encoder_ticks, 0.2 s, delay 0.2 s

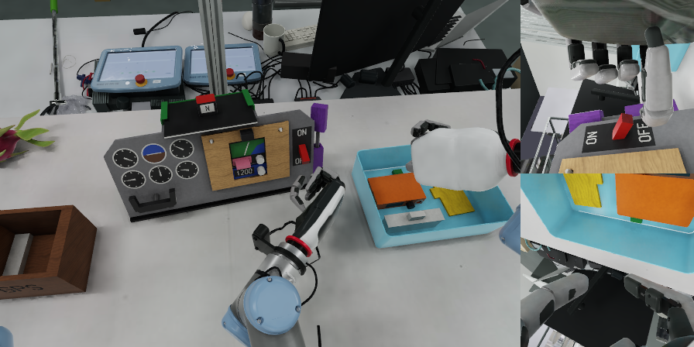R joints 60 -74 117 -225 -118 166, 611 -443 199, 62 -30 -72, 2 93 -37, 37, tips -6 78 237, -4 137 227, -24 81 150, -42 83 144, -64 89 139. L joints -15 -158 -60 2 52 208, 632 -189 96, 93 15 -34, 16 -99 0, 10, tips 7 102 226, 3 133 220, 19 91 151, 38 92 152, 53 88 141. Camera 216 -44 794, 53 -4 -85, -6 -100 1
2735,1208,3379,-516,709,3935,37,-6,78,237,-4,137,227,-24,81,150,-42,83,144,-64,89,139,1874,246,1360,2069,2640,4418,10,7,102,226,3,133,220,19,91,151,38,92,152,53,88,141

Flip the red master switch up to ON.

2735,1208,3379,-516,709,3935,45,-6,79,237,-4,137,227,-24,81,150,-42,83,144,-64,89,139,1856,229,1402,2051,2654,4405,0,8,113,219,4,129,218,18,91,151,38,92,152,53,88,140
